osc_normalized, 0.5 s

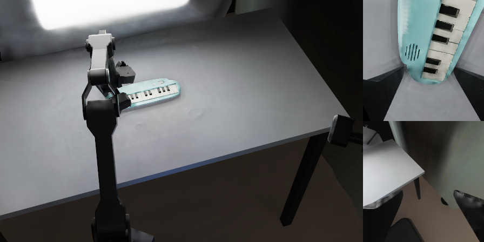R 350 -246 288, 77 0 -64, 1 -100 2, 85. L 427 474 18, 0 -1 -100, -63 -78 1, 86. Camera -369 -62 1094, 58 22 -78, 35 -94 0

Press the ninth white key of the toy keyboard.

[0.000, 0.000, 0.000, 0.000, 0.000, 0.000, -0.98, 0.002, -0.015, 0.218, 0.023, -0.046, -0.011, -1.00]
